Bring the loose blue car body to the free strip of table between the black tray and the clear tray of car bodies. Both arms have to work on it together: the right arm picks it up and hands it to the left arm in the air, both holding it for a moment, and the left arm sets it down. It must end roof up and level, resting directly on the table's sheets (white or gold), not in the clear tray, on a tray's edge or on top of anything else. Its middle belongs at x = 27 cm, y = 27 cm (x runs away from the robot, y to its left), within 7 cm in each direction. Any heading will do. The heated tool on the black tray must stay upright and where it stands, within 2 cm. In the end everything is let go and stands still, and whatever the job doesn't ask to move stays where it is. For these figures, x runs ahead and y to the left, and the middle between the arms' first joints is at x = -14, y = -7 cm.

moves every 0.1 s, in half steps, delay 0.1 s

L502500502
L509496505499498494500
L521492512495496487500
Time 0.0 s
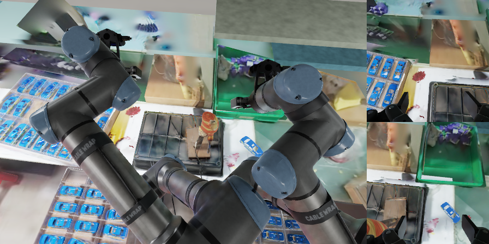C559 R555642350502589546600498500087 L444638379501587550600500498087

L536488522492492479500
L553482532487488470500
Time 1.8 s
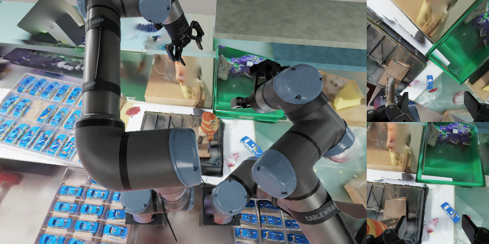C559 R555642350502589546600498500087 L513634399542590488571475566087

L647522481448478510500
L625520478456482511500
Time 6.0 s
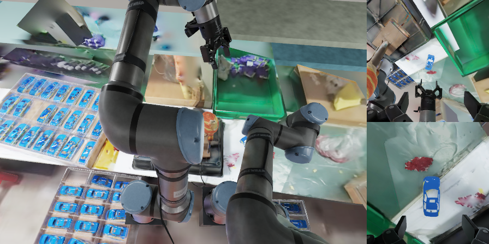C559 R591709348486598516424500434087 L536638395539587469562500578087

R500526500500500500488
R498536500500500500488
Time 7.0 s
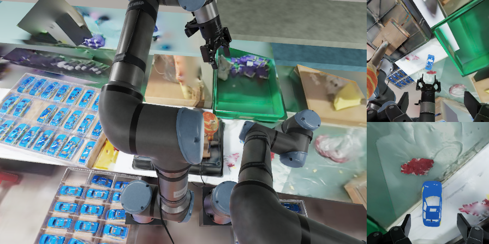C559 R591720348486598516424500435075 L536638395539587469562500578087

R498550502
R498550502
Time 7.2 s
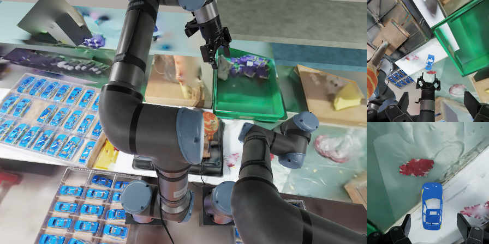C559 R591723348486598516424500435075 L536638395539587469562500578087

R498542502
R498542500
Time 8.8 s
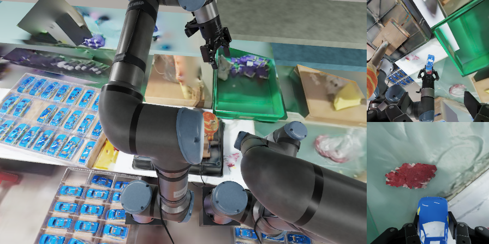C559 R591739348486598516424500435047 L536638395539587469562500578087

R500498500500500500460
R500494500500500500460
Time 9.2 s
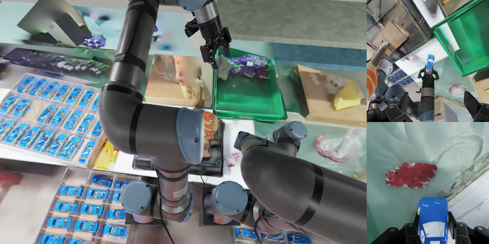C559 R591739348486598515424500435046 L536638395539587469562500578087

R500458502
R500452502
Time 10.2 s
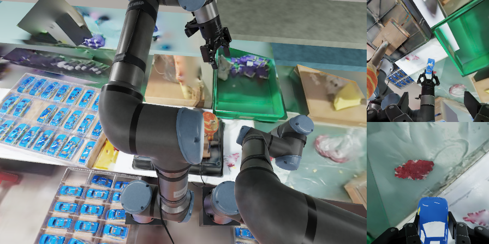C559 R591728348486598516424500435046 L536638395539587469562500578087

R500496502
hold
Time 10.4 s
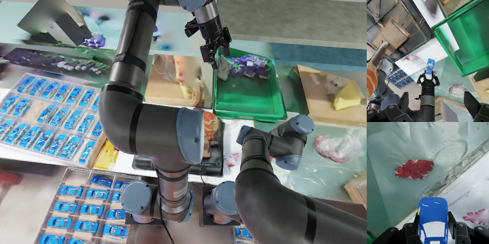C559 R591728348486598516424500435046 L536638395539587469562500578087

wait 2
R499490512
R491462543500496500490
R476420584500492500490
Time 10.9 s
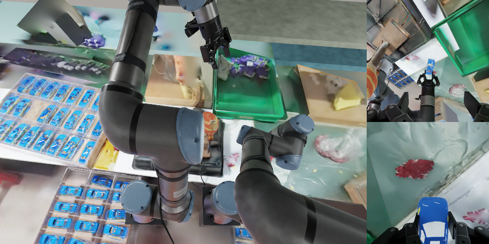C559 R591727349486598516424500435046 L536638395539587469562500578087

R455368628500488500490
R425314658500486500490
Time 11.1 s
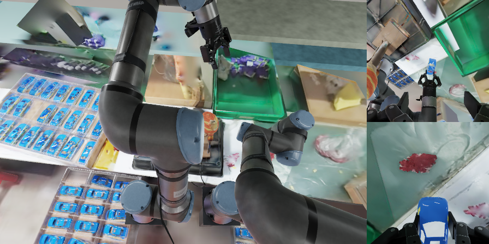C559 R590722354486598515425500433046 L536638395539587469562500578087

R432340631500488500490
R406304634500486500490
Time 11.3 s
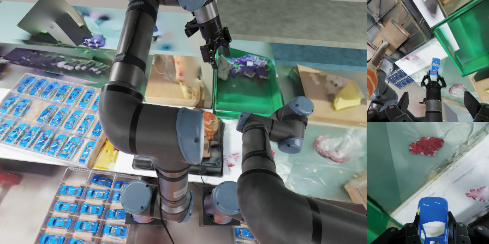C559 R585710364485598515427500431046 L536638395539587469562500578087

R379274623500484500490
R399314593500486498490
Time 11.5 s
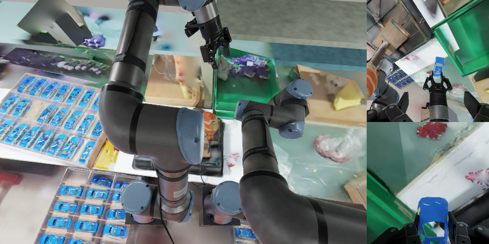C559 R580699372485598514429500429046 L536638395539587469562500578087

R378288582500486498490
R366278561500486500490
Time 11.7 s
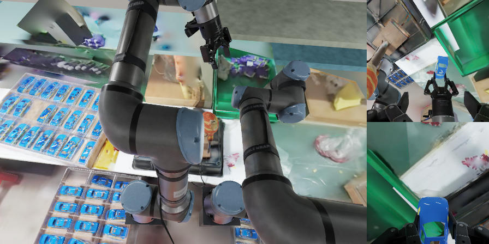C559 R573687378485598514432500427046 L536638395539587469562500578087

R392322542500488500490
R388320525500488500490
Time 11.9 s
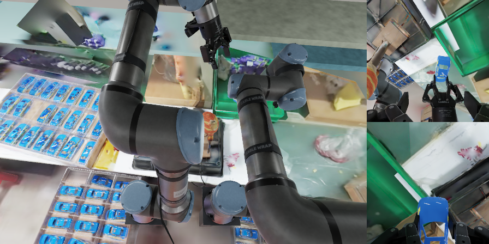C559 R565674382484598514434500425046 L536638395539587469562500578087

R400338508500490500490
R417366500500492500490
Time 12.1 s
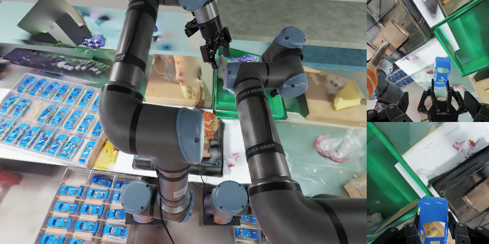C559 R559664383484598513436500424046 L536638395539587469562500578087

R442404497500494500490
R464442496
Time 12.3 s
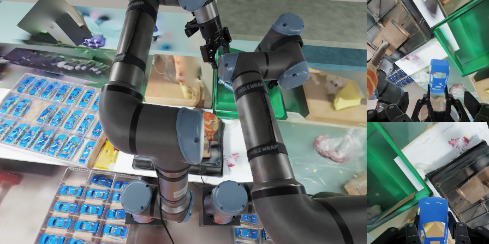C559 R554656383484598513437500423046 L536638395539587469562500578087

R482470498
R492486499
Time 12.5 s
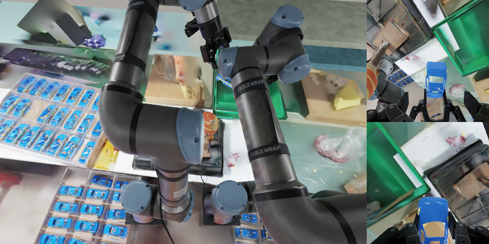C559 R552653383484598513437500422046 L536638395539587469562500578087

R496494500
hold
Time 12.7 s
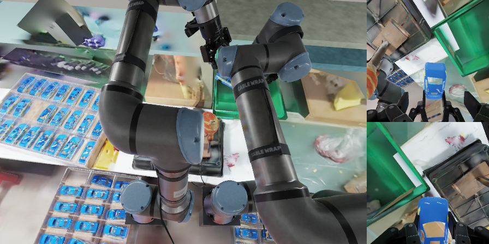C559 R552652383484598513438500422046 L536638395539587469562500578087

hold
hold
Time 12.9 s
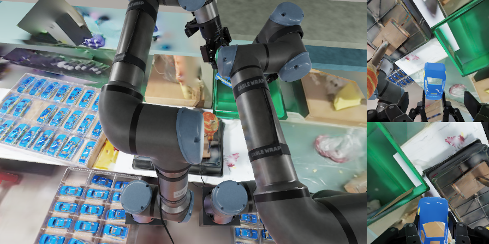C559 R552652383484598513438500422046 L536638395539587469562500578087

hold
L511528493
L529578479
L538604470
L535590472
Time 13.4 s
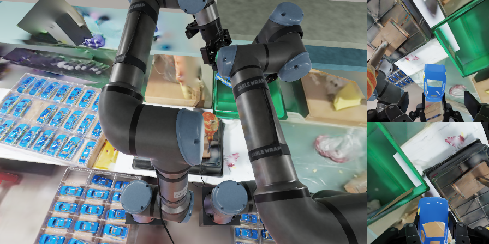C559 R552652383484598513438500422046 L538643394539587469562500578087

L527566479
L516538486
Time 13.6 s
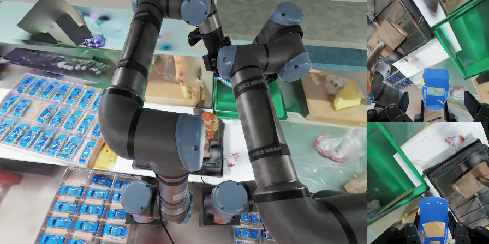C559 R552652383484598513438500422046 L540648392539587469562500578087

L509518493
L505508495
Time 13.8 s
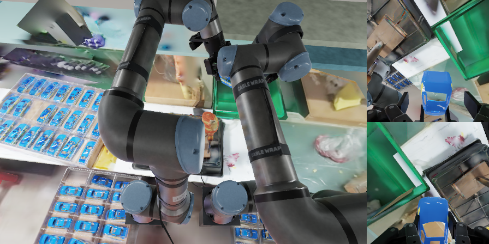C559 R552652383484598513438500422046 L541650392539587469562500578087

L502504496
hold
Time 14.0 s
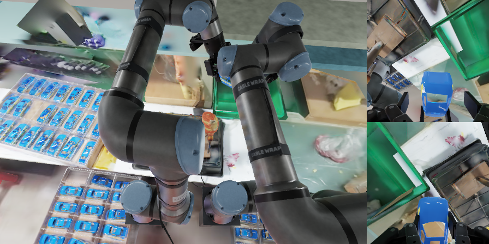C559 R552652383484598513438500422046 L541651392539587469562500578087

hold
L502502498500500500460
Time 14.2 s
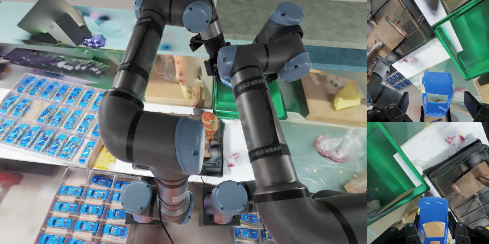C559 R552652383484598513438500422046 L541651392539587469562500578087

L502502500500500500460
L502502500500500500460
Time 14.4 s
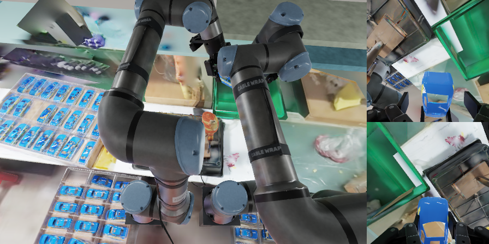C559 R552652383484598513438500422046 L541651391539587469562500578087

hold
L502502500498500500460
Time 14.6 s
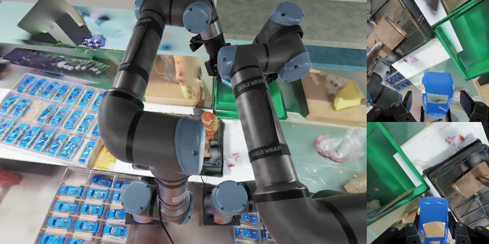C559 R552652383484598513438500422046 L541651392539587469562500578063

L502502500498500500460
L500502498498500500460
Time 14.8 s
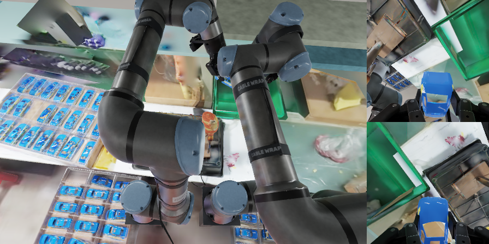C559 R552652383484598513438500422046 L541651392539587469562499578048

L500502498498500500460
L500502498500500500460
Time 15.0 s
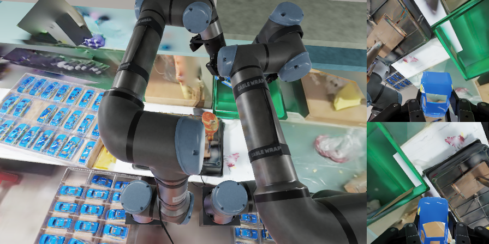C559 R552652383484598513438500422046 L541651392539587469562500578046

L500502498500500500460
L500502498500500500460
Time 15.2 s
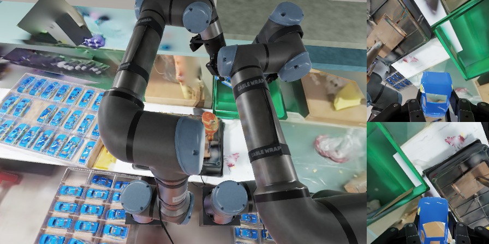C559 R552652383484598513438500422046 L541651392539587469562500578046

hold
hold
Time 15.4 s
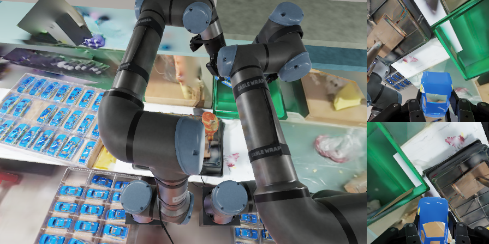C559 R552652383484598513438500422046 L541651392540587469562499578046

hold
R500498502500500500530
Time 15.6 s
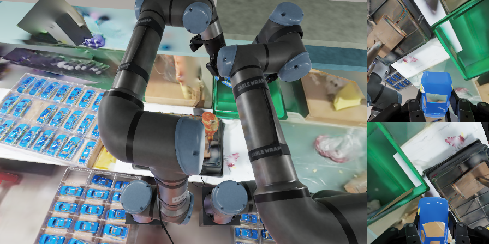C559 R552652383484598513438500422046 L541651392540587469562499578046

R500498502500500500530
R500496500500500500530
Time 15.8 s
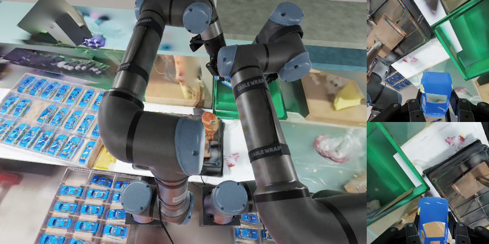C559 R552652383484598513438500422046 L541651392540587469562499578046

R502494500500500500530
R502484498500500500524
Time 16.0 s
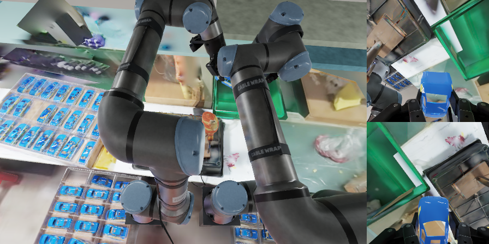C559 R552651383484598513438500422066 L541651392539587469562499578046

R505474495500500500510
R507464495
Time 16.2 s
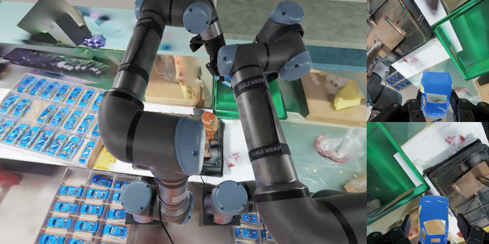C559 R552650383484598513438500422076 L541651391539587469562500578046

R509458493
R509454493
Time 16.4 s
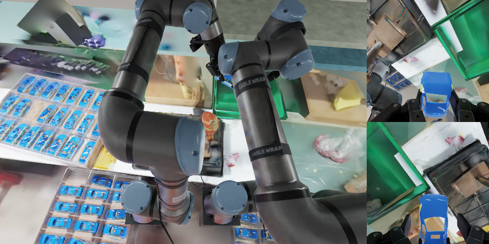C559 R552648383484598513438500422076 L541651391539587469562500578046

R509454493
R509454493
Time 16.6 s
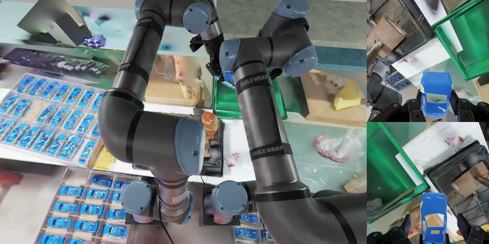C559 R553645382484598513438500422076 L541651391539587469562500578046

R507458493
R505470495
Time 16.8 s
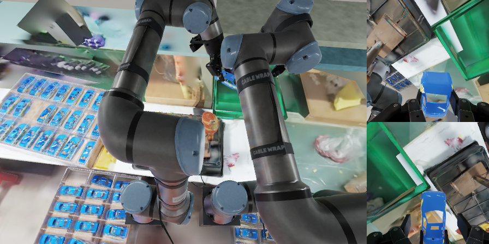C559 R553642382484598513438500422076 L541651391539587469562500578046

R502482496
R502490496
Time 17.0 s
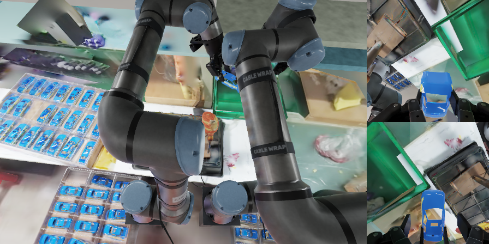C559 R553641382484598513438500422076 L541651391539587469562500578046

R502496498
hold
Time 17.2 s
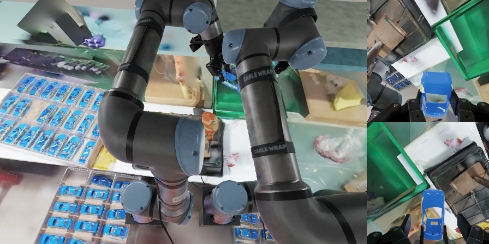C559 R553640382484598513438500422076 L541651391539587469562500578046

hold
hold
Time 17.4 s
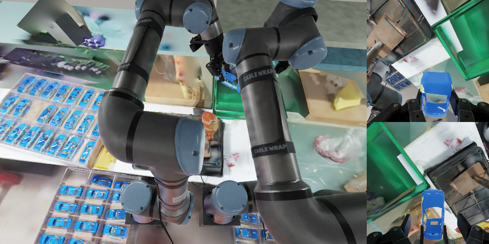C559 R554640382484598513438500422076 L541651391539587469562500578046

hold
L496502504
L483512510502504502490
L459526519504508502490
L432544532507514505490
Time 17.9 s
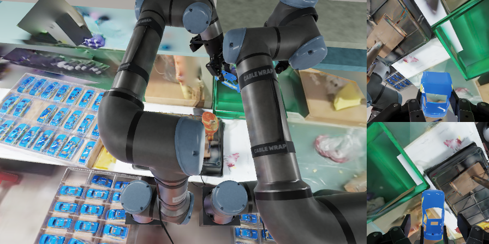C559 R554640381484598513438500422076 L541651392539587469563499578046

L402564545509520507490
L373582554513528508490
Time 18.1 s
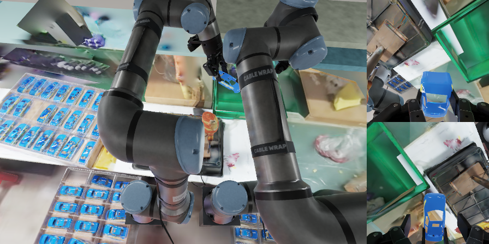C559 R554640381484598513438500422076 L536654394537588470565499576046

L346596559513534510490
L320608558513540510490
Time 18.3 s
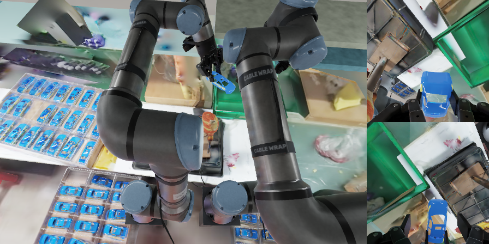C559 R554640381484598513438500422076 L528659397534589470570498571046

L298618553513546512490
L279624545511550511490
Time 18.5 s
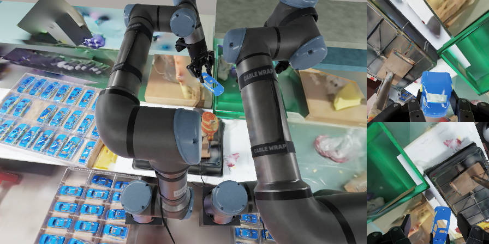C559 R554640381484598513438500422076 L517666401529591470576497565046

L325596532507540509490
L314598523505542509490
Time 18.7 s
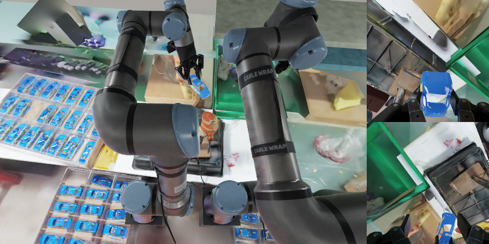C559 R554640381484598513438500422076 L504673403524592470582498557046

L303600511501546508490
L280608501499552508490
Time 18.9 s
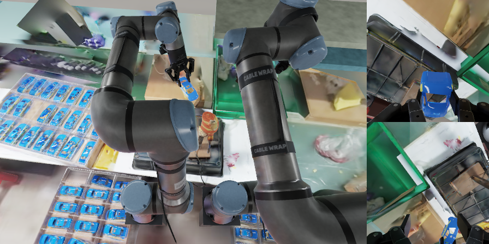C559 R554640381484598513438500422076 L494678405519593469587498550046

L264614489495556507490
L314588486495544505490
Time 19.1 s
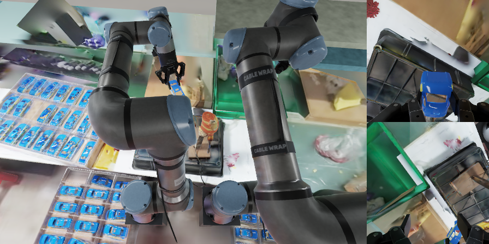C559 R554640381484598513438500422076 L480685405514593467592500539046

L314586474494546503490
L315584464490546503490
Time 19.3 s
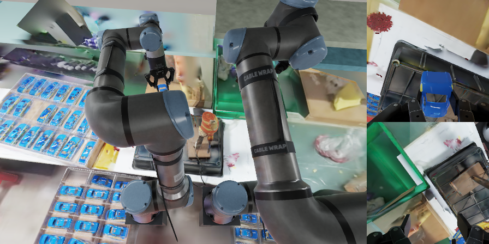C559 R554640381484598513438500422076 L469690404510593465595502530046

L304586453488550501490
L301584443484550498490
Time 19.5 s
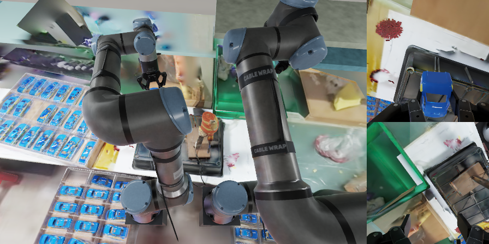C559 R554640381484598513438500422076 L458695402505592462598503520046

L310580434482550498490
L325572431480546496490
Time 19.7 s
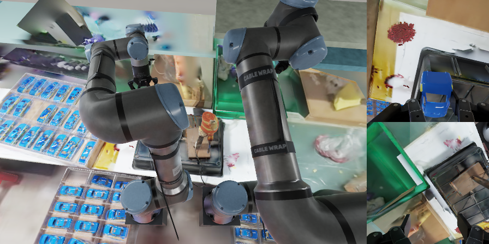C559 R554640381484598513438500422076 L446700398501591459599503510046

L347562432483542494490
L370552437483534494490
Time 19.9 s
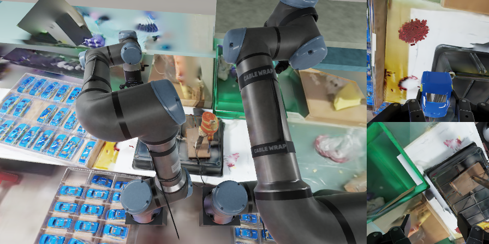C559 R554640381484598513438500422076 L435704394498589455600502500046

L398540446487528494490
L426530459488520497490
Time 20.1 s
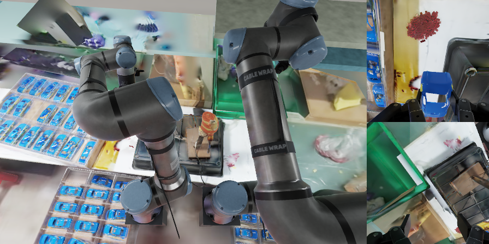C559 R554640381484598513438500422076 L428707390496588453600501493046

L455520475492512497490
L474512485496506498490
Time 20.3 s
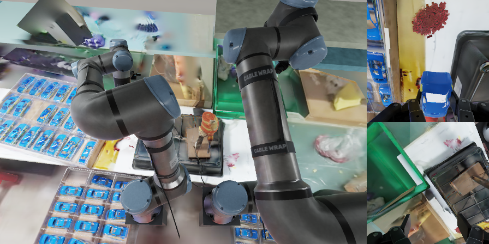C559 R554640381484598513438500422076 L424709388494587451599500489046

L487508492
L493504495
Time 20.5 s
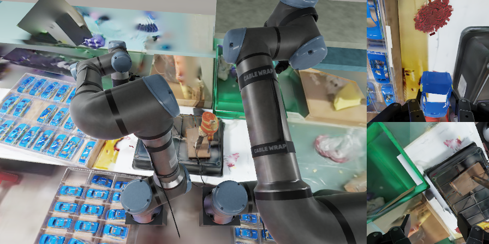C559 R554640381484598513438500422076 L423709387494587451599499488046

L496504498
L496502498
